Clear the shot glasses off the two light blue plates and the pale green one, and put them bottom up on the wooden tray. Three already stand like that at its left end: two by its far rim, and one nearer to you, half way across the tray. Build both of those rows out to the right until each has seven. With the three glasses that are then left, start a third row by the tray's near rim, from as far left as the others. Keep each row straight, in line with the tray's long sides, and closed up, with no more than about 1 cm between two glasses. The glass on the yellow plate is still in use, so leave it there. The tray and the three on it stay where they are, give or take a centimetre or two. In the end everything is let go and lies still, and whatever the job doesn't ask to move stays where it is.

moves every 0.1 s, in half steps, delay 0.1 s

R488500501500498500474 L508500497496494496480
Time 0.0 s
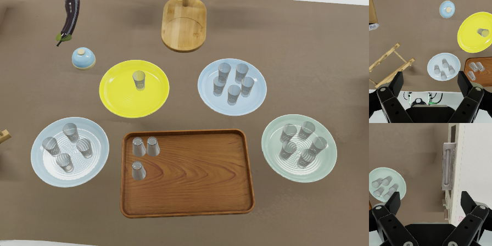C561 R625629374498600495600502492087e603570261 L411630388503599490600497501087e396572276

R476500502502496502474 L518500495491490491480
R454506503504492502475 L533500490481480481481
R434512504504490504490 L547498489474472474500
R414520505506488506500 L557496490472468472500
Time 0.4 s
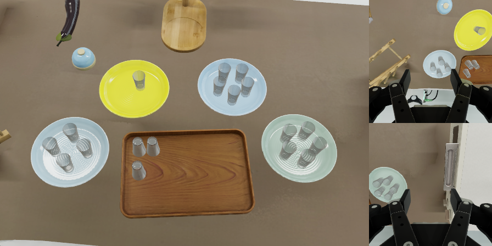C561 R621630375498600495600502495061e603570261 L415631385510598484599491509067e396573278

R402526504508490507500 L564494494472468472500
R412524500508492507500 L558494494477474477500
R412528496508494507500 L558494492477476477500
R411530492508496507500 L561496490477476477500
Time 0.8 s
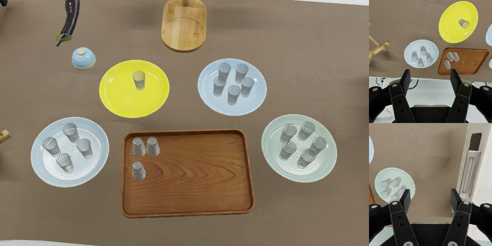C561 R609634377497600497600503502061e601570261 L423631384525593475595481524067e396574283

R415528489508496507500 L556496490479476479500
R413534490508496507500 L555500488479476479500
R411540490508496507500 L557504486479476477500
R415540489506496508500 L555506484479476477500
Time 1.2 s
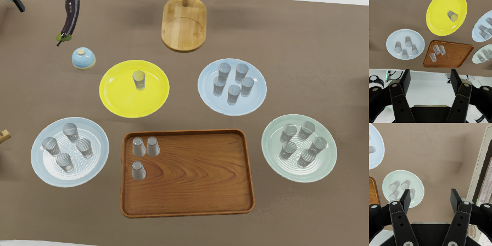C561 R598640378496600499600505506061e600570260 L432632382538587469589474537067e396575285

R413544490506496508500 L555514480477476477500
R411544490508496507500 L557520478477474477500
R415542491508496507500 L555520480477474477500
R413544492508496507500 L557526482479474477500
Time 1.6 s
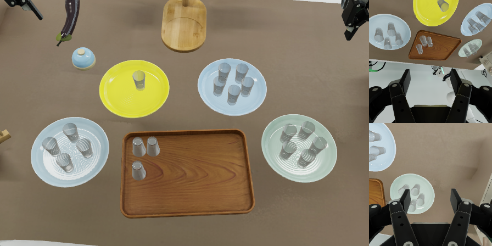C561 R586648379494600501599506511061e598570259 L440634380551579464582470549067e396576286

R413546492506496508500 L559528482479472477500
R417544493506496508500 L557530482479474477500
R416546495506496508500 L559530480479472477500
R412548500506496508500 L559530480479472477500
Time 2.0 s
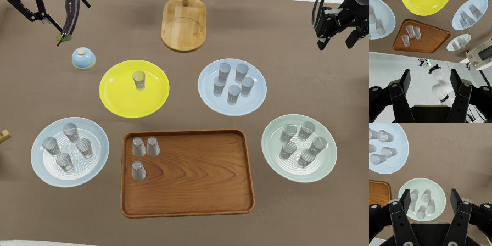C561 R575654378492600503599507515061e597570260 L448638378563568463572468562067e396576286

R414548501505496508500 L557528480479472479500
R412552504505496508500 L559528476479472479500
R412554506505496508500 L563526476479472479500
R416552507505498508500 L560524474481472479500
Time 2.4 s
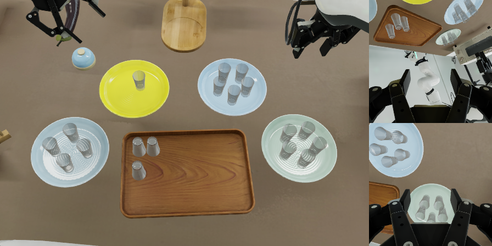C561 R563662379490599504598509520061e595571262 L456644377574556464560468573067e396576286

R414552507505498508500 L562524474479472479500
R412552508505496508500 L562522472479470479500
R414550505505496508500 L558520472479472481500
R412552506505496508500 L558520470479472481500
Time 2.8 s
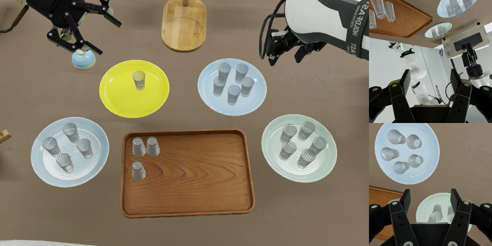C561 R552669380488599506597510524061e593572266 L465649375584543467547470583067e396576286

R410552506505496508500 L560520470479470481500
R414550505505496508500 L556518472481472483500
R416554505505496508500 L560522470479470481500
R418556505505496508500 L562522468477470479500
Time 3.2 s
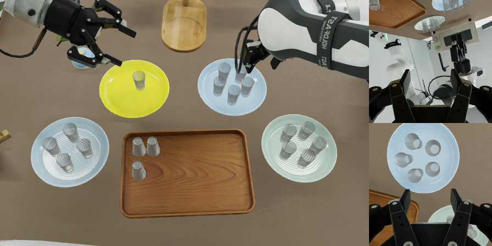C561 R540677380487599507595511528061e590574270 L473653373592531474534476591067e397576286

R432548506505498508500 L554518470481472483500
R438544506505498508500 L548520473481472483500
R448538505505498508500 L543518477483474483500
R452532503505496508500 L537518480485474483500
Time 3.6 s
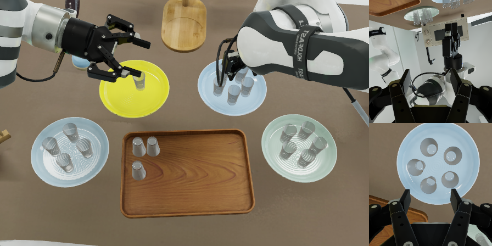C561 R532685381485598509594512532061e587576275 L482657370597518483520485597067e399576286

R464522502502498506500 L525512482489480489500
R468518500502498506500 L521512487489482489500
R472514502502498506500 L519508491489482489500
R474514502502498506500 L522506493489480487500
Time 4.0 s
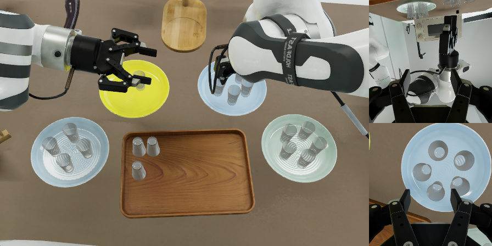C561 R529688381484598509593512533061e586577277 L485660369599510490511491599067e399576286

R474514502502498506500 L521510491489482489500
R476512502502498506500 L519510491491484491500
R480512501 L518510493493486490500
R484512501 L518510495493486490500
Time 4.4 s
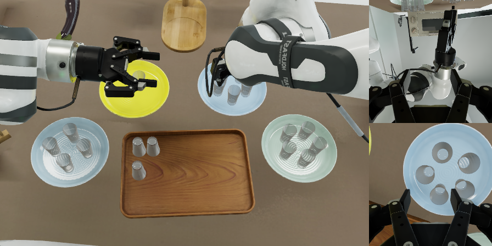C561 R527690381483598510593513534061e585578278 L487661368600504497503497600067e400576286

R486512501 L518510495493486490500
R486508499 L514510497496490494500
R486506499 L512508497498492496500
R486502499 L508504499
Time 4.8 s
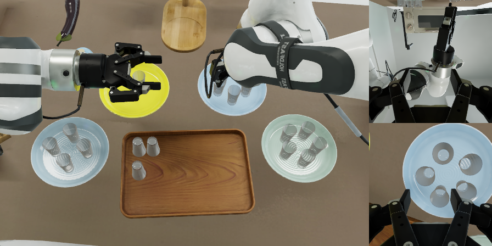C561 R527692382483598510593513534061e585578279 L488662367600500501499500600067e400576286

R486502499 L508502501
R486500499 L508502499
R486500499 L508502499
R490502497 L506504498
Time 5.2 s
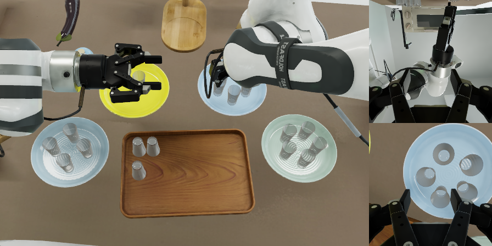C561 R526692382482598510593513534061e585578279 L489662367600499502498500600067e400576286

R494502496 L504502498
hold
hold
hold
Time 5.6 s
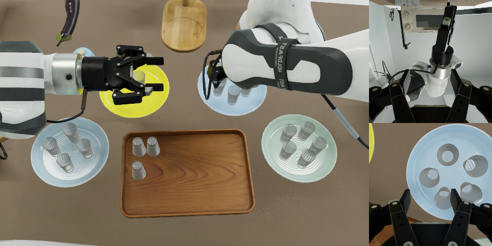C561 R525692381481598510593514534061e585578279 L489663367600499503497500600067e401576286

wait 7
R495504512493500484500
R490508525484500471500
R486512533482502463500
R485516547484504463500
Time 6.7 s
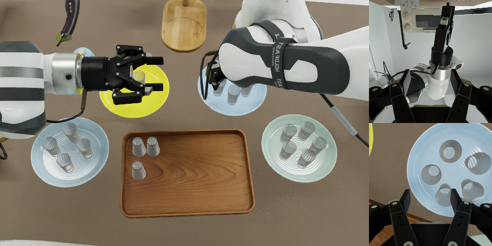C561 R524692380488599504593509536061e583580281 L489663367600499503497500600067e401576286

R493526547490506473500
R503534540495506480500
R512536533499506486500
R518534525501506488500
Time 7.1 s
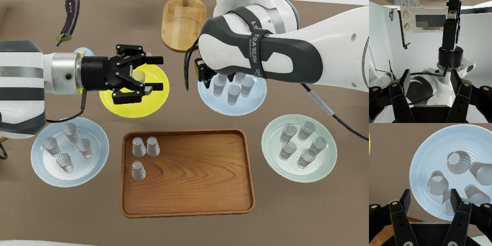C561 R520696383495600499593505536061e579585287 L489662367600499503497500600067e400576285

R519528521501506488500
R515522521503504490500
R513514521505504490500
R514510523505504490500
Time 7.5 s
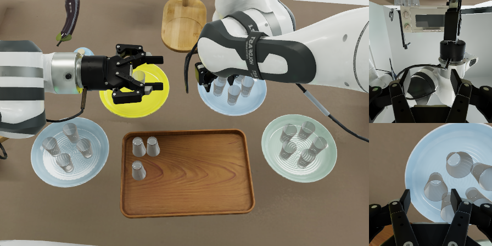C561 R521699383496600498593505535061e578586289 L489662367600499503497499600067e400576285

R513506521505504490500
R513504521505506490500
R513502521505506490500
R513502521505506490500
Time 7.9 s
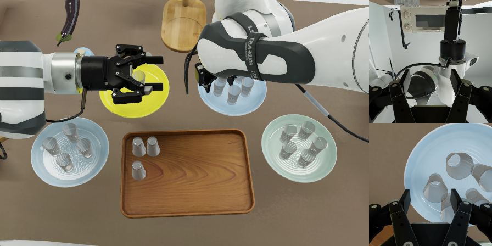C561 R522700384497600498594503535061e578587290 L489662367600499503497500600067e400576285

R509504517503504492460
R505504512502502496460
R503502508500502498460
R502500504500500498460
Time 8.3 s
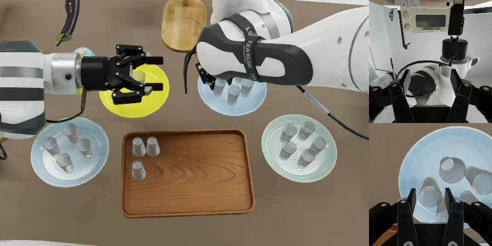C561 R523700386500600501594500534033e577587290 L489662367600499503497500600067e400576285

R502498500498500498467
R502500496498500498467
R502498494498500500467
R502498496
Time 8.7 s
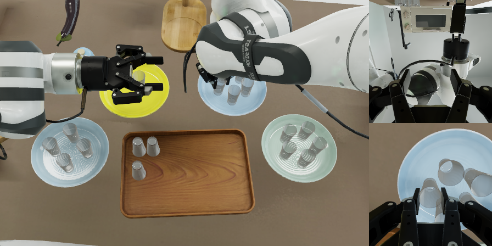C561 R523700386500600500594500533033e577588291 L489662367600499503497500600067e400576285

R502498496
R502498496
R502498496
R502484496
R500468496
R500438498499500508490
R498412496497502516490
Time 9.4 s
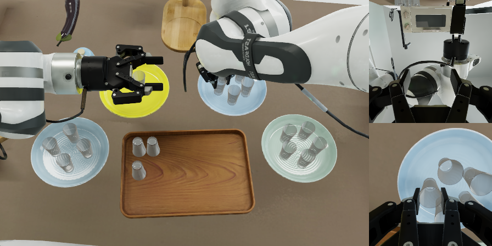C561 R523698387501600500594499533033e578587290 L489662367600499503497500600067e400576285

R500420494497502518490
R497412486494502530490
R493410478493502543490
R493430478492500537490
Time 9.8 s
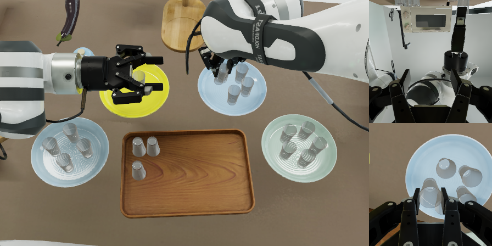C561 R522687388490599498595510530033e580584287 L489662367600499503497500600067e400576285

R494424470493502541490
R485420461493502545490
R485432461494500538490
R485432453495502540490
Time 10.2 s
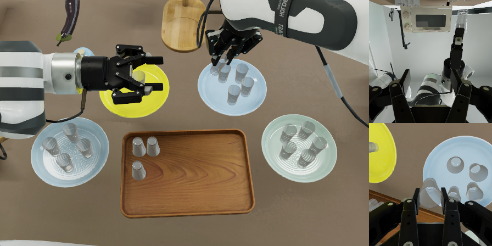C561 R520676386472596495592529526033e584581284 L489662367600499503497500600067e400576285

R478432445493504547490
R474440440493504555490
R476446439494506557490
R480464439494506557490
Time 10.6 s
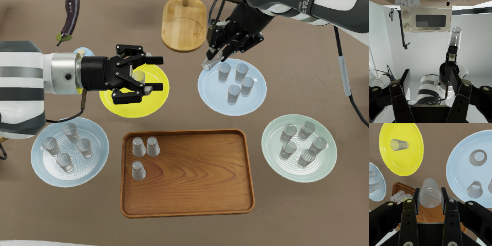C561 R515667381449586491583552521033e588578279 L489662367600499503497500600067e400576285

R480478439495508554490
R478488439495508554490 L506502502
R478492441495510554490 L512502501
R478492445495510554490 L524500502
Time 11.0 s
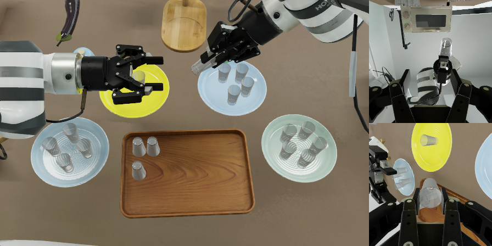C561 R510665374427567489566574515033e590576276 L489662367600500503497500600067e401576285

R481490453495510554490 L534500504
R485490461495512554490 L543498507
R488488471495512554490 L547496511
R497492482500510538490 L537496514
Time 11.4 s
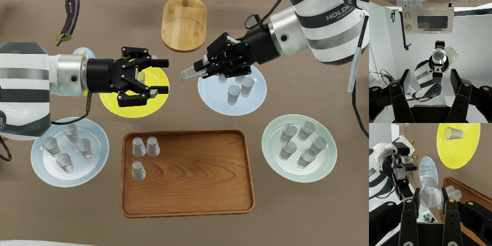C561 R506664368411544489543590508033e592576276 L494663365600501502498500600067e402576285

R499494492500510536490 L535496516
R496494500500512536490 L533498520
R494496502498512536490 L533498520
R500504504500510526490 L529500520
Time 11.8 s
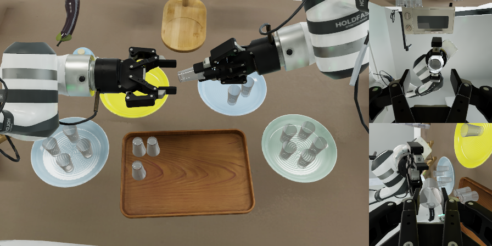C561 R505662367404528491528596504033e592576277 L497662365600501502498499600067e402576285

R502504506500510528490 L527502520
R503500508500510534490 L527504520
R504498506498512536490 L529504520
R506502508498512534490 L529504520
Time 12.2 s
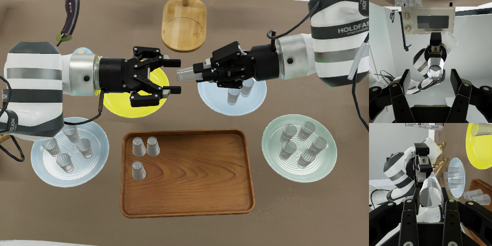C561 R504662366401514492514599501033e593578281 L499662365600501502498499600067e403576285

R507504510498512532490 L529506522
R505502510502512524490 L525506522
R505502510503510516490 L521506523
R503500508505510510490 L517508523
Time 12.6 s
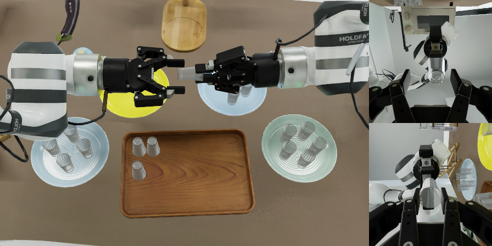C561 R505663367400503494503600498033e594580285 L501661365600501502498499600067e403576285

R503496508504510506490 L516508523
R503496508504510506490 L516508523
R504496506504508504490 L515510521
R504500504504508502490 L511510515
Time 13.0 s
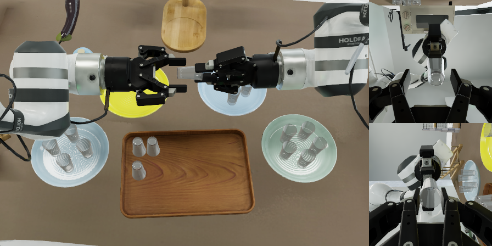C561 R504662367400501495501600499033e594581286 L502661366600500503497500600067e404576286

R506502502502506502490 L505508512
R504502500 L500504506
L496498502
L494494498
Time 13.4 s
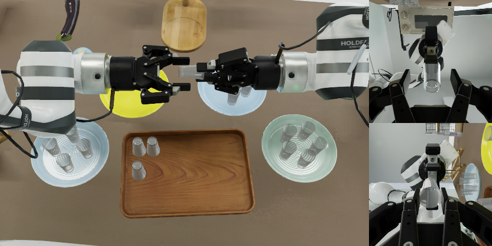C561 R505663367400499498499600500033e595581286 L504663368600500503497501600067e405577289

L494492494
L496494494
L497494492
L497494492
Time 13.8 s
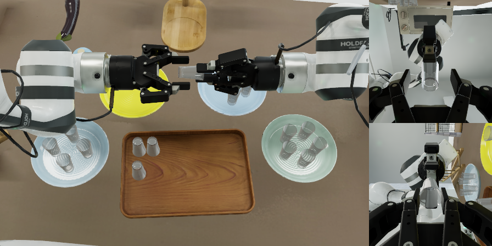C561 R505663367400499498499600500033e595580286 L503663369600500503497500600067e404578289

L497494492
L495494492
L496494494
L496496494
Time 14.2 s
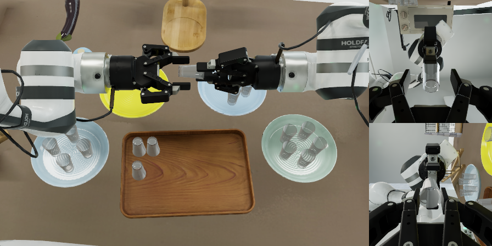C561 R505662368400500498500600500033e595580285 L503663368600499503497500600067e404578289

L496496494
L496498494
L496500494
L498500496
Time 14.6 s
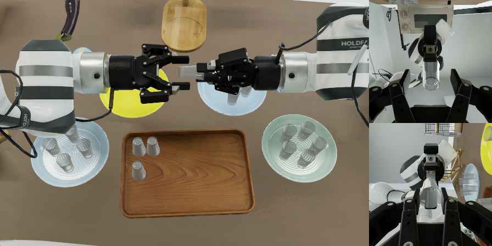C561 R505663367400500498500600500033e595580285 L503662368600499503497500600067e404577288

hold
hold
hold
hold
L500500502500500500460
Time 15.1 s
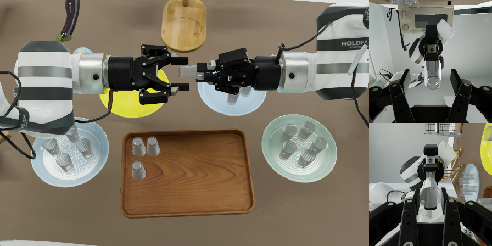C561 R505663367400500498500600500033e595580285 L503662367600500503497500600067e404577288

L500500502500500500460
L500500502500500500460
L500500502500500500460
L500500500500500500467
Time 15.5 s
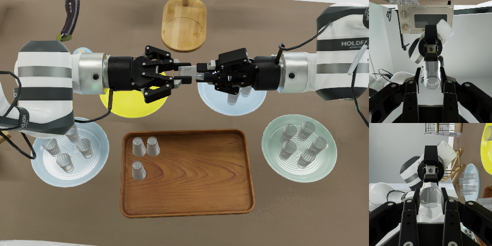C561 R505663367400500498500600500033e595580285 L502662368600499504496500600027e404577288

L504502498500502500473
L504502498500502500473
L504502498500502500473
L504502498
L504502498
L504502498
L504502498
R502502504500500498529 L504502498
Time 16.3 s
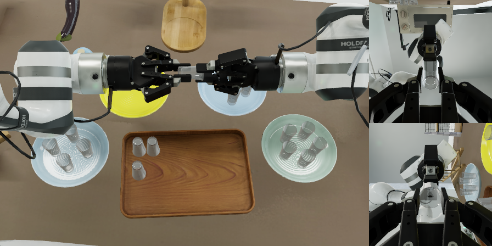C561 R505663367400500498500600500033e595580285 L502662368600499504496500600027e404577288

R504502504500500498529 L504502498
R508502503497502492529 L494502498499502508490
R512502501497502484521 L482504499499502516490
R516500499494504470509 L468506496498500530490
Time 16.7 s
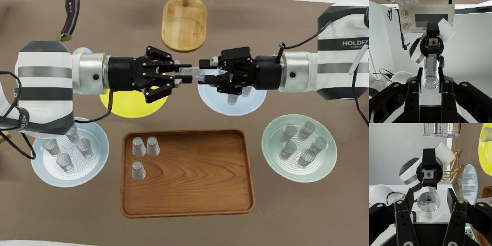C561 R506663369400502500502600498062e595579283 L503663366600500502498500600027e404576286

R522500493491506458500 L459500491499496542490
R525504488489506451500 L456498477497494550490
R529508484489506449500 L455496459499494552490
R533520486487506447500 L458504433499494554490
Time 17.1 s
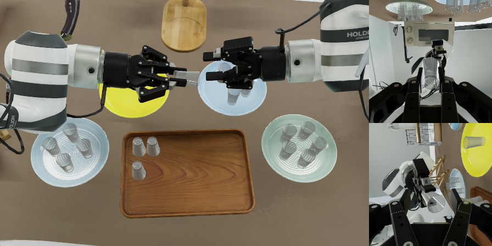C561 R510663372403524505523597490061e594576276 L499664365598521500500500600027e403574278

R537534488487508447500 L459514416499494554490
R538548494487508449500 L460526408499492554490
R536558496485506449500 L458532406499492552490
R536564496485506449500 L456538409499492552490
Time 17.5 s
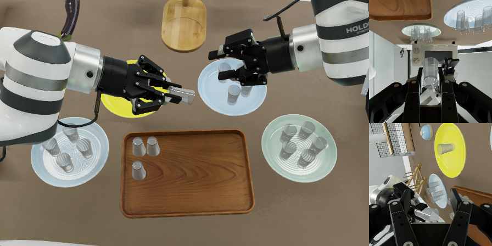C561 R515667374413549509547586480061e593573269 L496668353589546500500501600027e401571263

R534564500485506449500 L454542413499492552490
R520546499490502465500 L462530440500492538490
R516542501490500465500 L464532444502492536490
R520546505490500463500 L462540440502494538490
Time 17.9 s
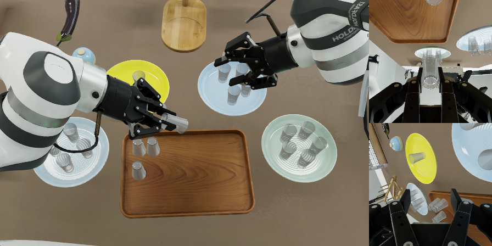C561 R521674374426567510562573471061e592573268 L493673341577564500499501600027e400570251

R516540505492500468500 L467536452502494532490
R515546509490500465500 L467538452502494536490
R519554511487502459500 L465540456503492540490
R513550509488500467500 L468530470504492532490
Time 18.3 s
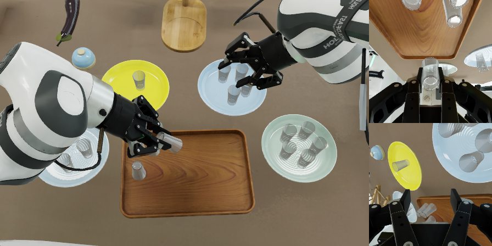C561 R525677375441580509573558464061e591573268 L490681333564577498500503600027e400570246

R513554515488500467500 L470532476504492534490
R517560517488500465500 L469534482504494534490
R517560519488500467500 L471530490504494532490
R511558517488500469500 L474528500506492530490
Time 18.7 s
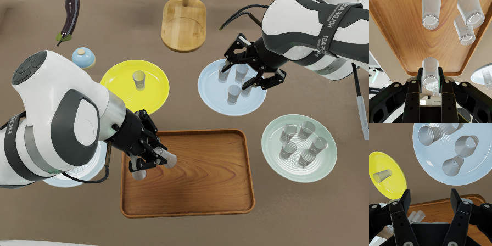C561 R528681377455589507579543457061e591573270 L489686327551586498499503600027e401571243

R509556513488498473500 L476526508506492528490
R509554511488498473500 L479526511506492524490
R508550507488496477500 L485524513503494522490
R508546505489496479500 L489520517503494518490
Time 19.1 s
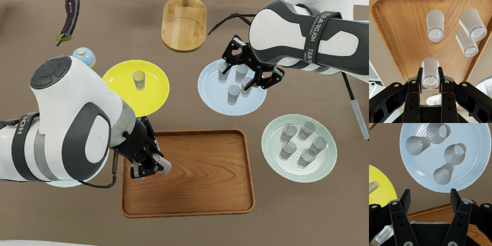C561 R529685378466594506582533453061e589575273 L486690326539592500498501600027e403571242

R508544503489494479500 L493520516501494516490
R510542503487494479500 L499520518501496514490
R510542503487496479500 L503520518501496514490
R508540503489494483500 L507516518501496510490
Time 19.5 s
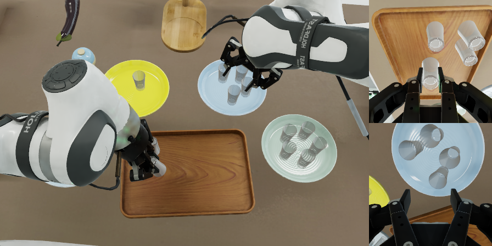C561 R530687379473596504583525451061e588576276 L484693326531595501498500600027e405571242

R508536503491494487500 L511510517500496504490
R506534502491492491500 L511504519
R508530499493492490500 L509502519
R508528497494492492500 L507502520
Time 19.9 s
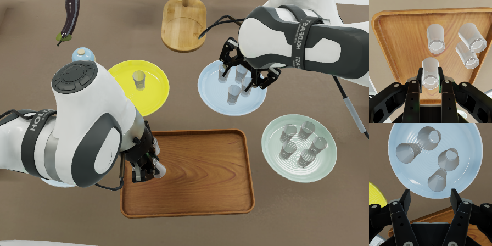C561 R530688380475597503583523450061e587577277 L484694326529596501498500600027e406571244

R508528497494492492500 L507502518
R504526500494492494500 L507502516
R502518502496494496500 L507504510
R500510502 L504502506
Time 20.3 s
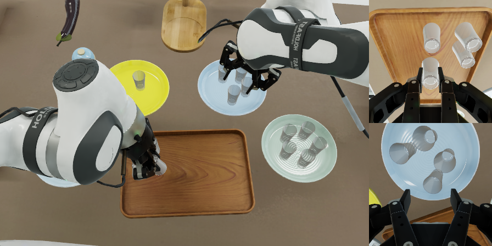C561 R531692379478598500585519452061e587578279 L485694328529596502496499600027e407571245

hold
R500496498
R502494496
R502494496
